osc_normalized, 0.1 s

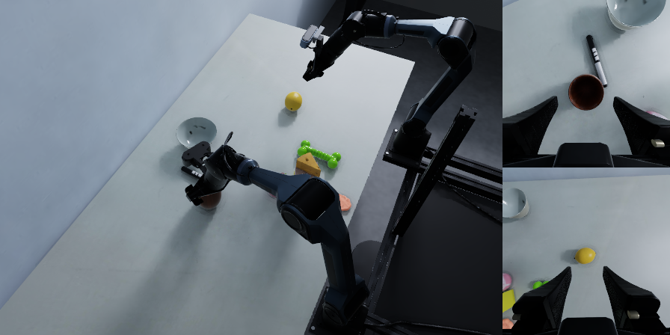R 348 -312 175, 47 1 -88, 1 -100 -1, 54. L 433 164 94, 33 -14 -93, -39 -92 0, 99. Camera 37 678 1064, 27 -52 -81, -89 -46 0

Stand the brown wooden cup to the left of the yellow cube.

[0.000, 0.000, 0.000, 0.000, 0.000, 0.000, -0.09, 0.010, -0.002, -0.033, 0.000, 0.000, 0.000, -0.98]
